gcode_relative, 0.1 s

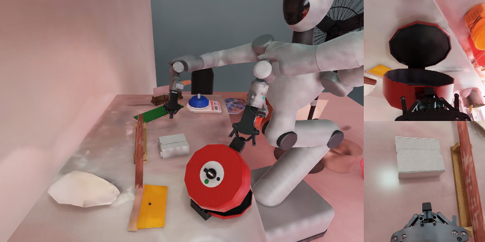R 529 -192 109, 29 59 -75, 95 -12 27, 0. L 391 232 200, 40 29 -87, -58 81 1, 0. Camera 762 745 646, -25 -82 -51, -95 30 -1

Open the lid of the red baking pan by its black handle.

T1 G91 G1 X10.7 Y12.7 Z-0.6 A0.4 B-1.0 C1.7 S0.0
T2 G91 G1 X10.4 Y4.2 Z9.1
